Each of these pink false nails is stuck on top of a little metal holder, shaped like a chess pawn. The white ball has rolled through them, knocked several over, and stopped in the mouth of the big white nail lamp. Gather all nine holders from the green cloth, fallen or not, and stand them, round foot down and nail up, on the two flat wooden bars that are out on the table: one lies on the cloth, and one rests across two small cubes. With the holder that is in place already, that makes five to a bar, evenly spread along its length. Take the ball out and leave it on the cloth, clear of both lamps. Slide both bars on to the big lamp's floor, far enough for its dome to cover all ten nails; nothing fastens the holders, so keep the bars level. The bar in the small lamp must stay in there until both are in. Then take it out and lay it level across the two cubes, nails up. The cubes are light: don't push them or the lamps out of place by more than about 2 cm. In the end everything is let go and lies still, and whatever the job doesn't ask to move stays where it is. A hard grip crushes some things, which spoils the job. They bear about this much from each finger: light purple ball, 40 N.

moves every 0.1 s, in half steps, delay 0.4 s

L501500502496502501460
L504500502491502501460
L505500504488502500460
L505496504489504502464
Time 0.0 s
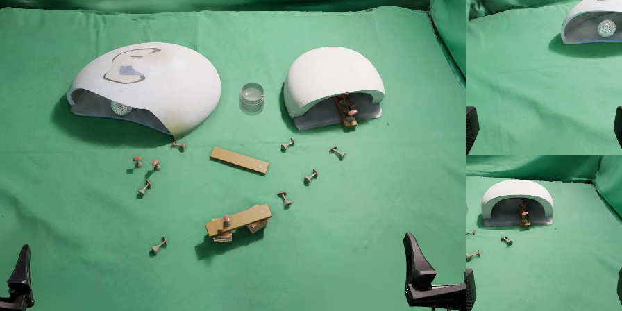C560 R571632296496529596600496505100 L417637295494530595599517501100

L503496505488504500476
L503496505490502499491
L503496505489502498500
L503498505488502500500
L503498505487504502500
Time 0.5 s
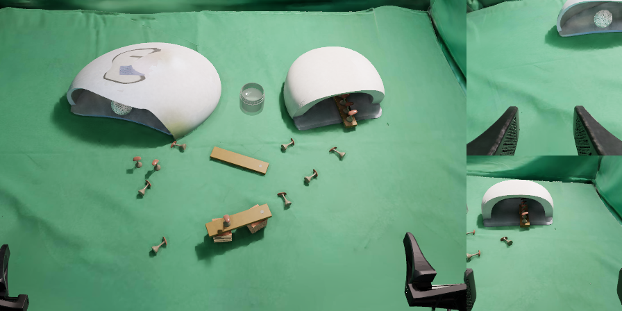C560 R571632296496529596600496505100 L417638295495535593598519498035

L504498507487504502500
L504498507487504502500
L504498507488504500500
L504498507489504502500
L503500508488504503500
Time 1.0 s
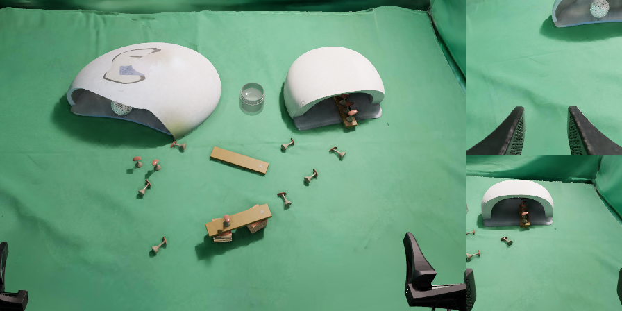C560 R571632296496529596600496505100 L418638296497542590598519495030

L510500515479508504500
L514502522471512507500
L521502529464518511500
L524504532460520512500
L529506536458522513500
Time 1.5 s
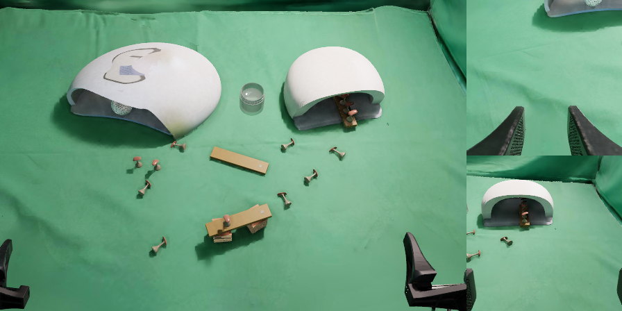C560 R571632296496529596600496505100 L419638297499550586598519490030

L534508540460524512500
L540510543460526512500
L541512545461526514500
L546512549461528514500
L548514552463528512500
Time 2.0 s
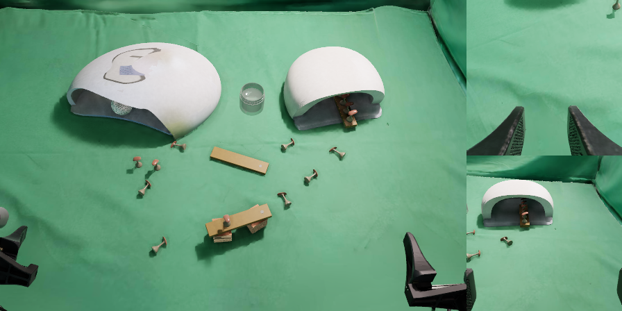C560 R571632296496529596600496505100 L423639303504571570593523472030

L552514557464530511500
L556516559464532511500
L557514561466534510500
L559516561468534506500
L546512544476526504500
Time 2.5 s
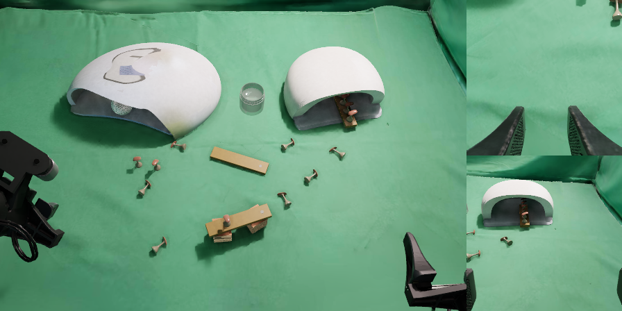C560 R571632296496529596600496505100 L432641314507588547584521449030

L547512543478526503500
L547512546479524502500
L548512547481526500500
L532508527486518500500
L528506520487516499500
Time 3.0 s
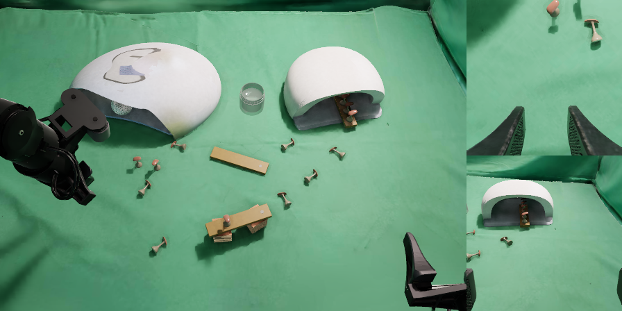C560 R571632296496529596600496505100 L442645327509596527569513429030

L526506518489514498500
L529506522491514497500
L526506518491512497500
L523504513493510497500
L520502508493508497500
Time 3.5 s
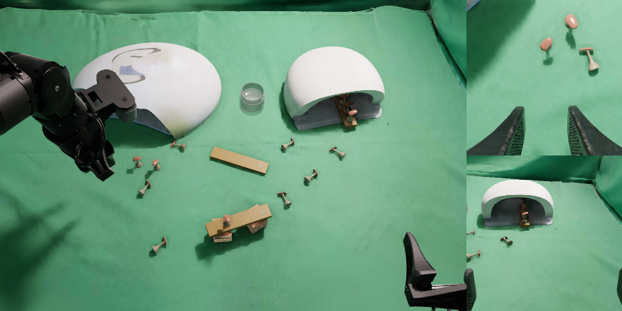C560 R571632296496529596600496505100 L449647336511598516558507419030

L517502508493508497500
L517502508493508497500
L517502508493508497500
L515502505494506499500
L512502500494504499500
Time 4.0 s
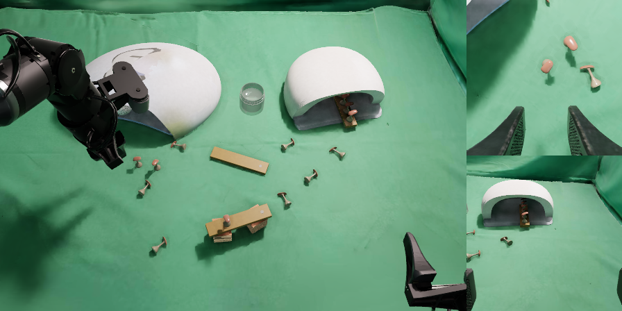C560 R571632296496529596600496505100 L452648340513598512553504415030

L508500497
L507500496
L507500496
L507500496
L505500497
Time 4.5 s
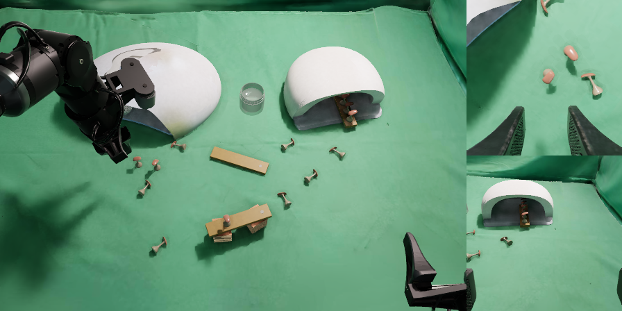C560 R571632296496529596600496505100 L454648342514599510550502413030

hold
hold
hold
hold
L505518504
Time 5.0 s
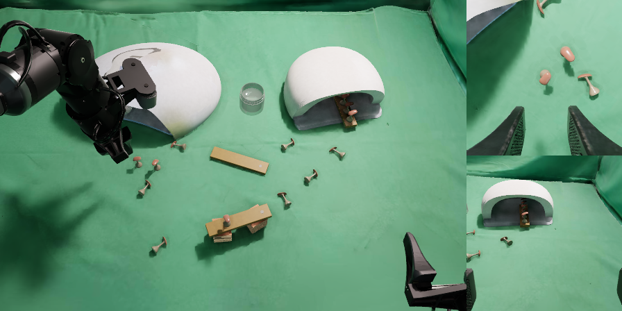C560 R571632296496529596600496505100 L455648342514599508549500413030

L508536509
L511550510
L512558511
L512560511503500498500
L512560511
L509552511
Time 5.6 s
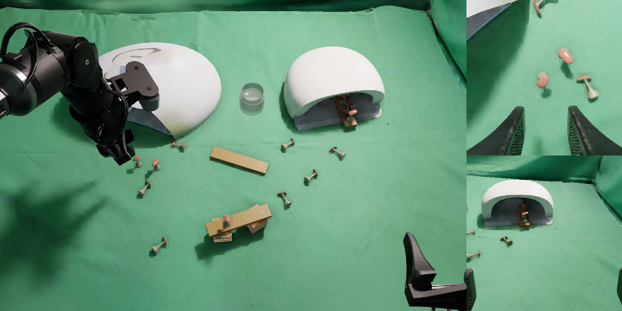C560 R571632296496529596600496505100 L456651342514599507549499413030

L508544509
L504528507
L502514503
L501506502
hold
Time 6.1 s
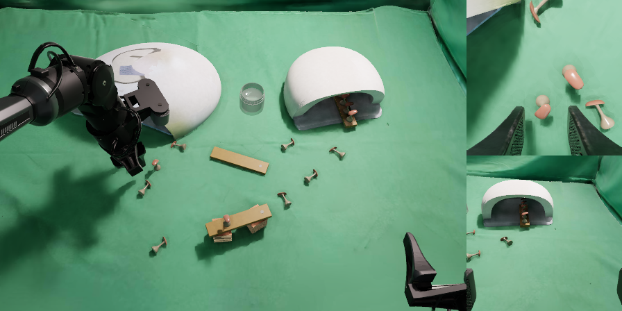C560 R571632296496529596600496505100 L458663343514599507549499413030

L501504502503500501495
L501504502503500501495
L500502500503500501494
L498502501503500501494
L497500502503500501494
